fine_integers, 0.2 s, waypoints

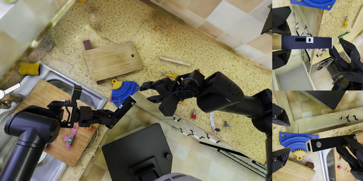R 419 -86 155, 17 45 -88, 84 40 37, 53. L 366 77 133, -36 -86 -37, -61 -9 79, 32. Camera 363 79 799, 13 -20 -97, -36 -92 14
41875,-8649,15501,-14911,-25596,-7503,5280,36600,7740,13264,17349,-8921,1073,3195

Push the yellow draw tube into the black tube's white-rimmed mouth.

42323,-10082,14894,-15515,-25134,-7341,5394,36726,7554,13311,17425,-9268,1090,0
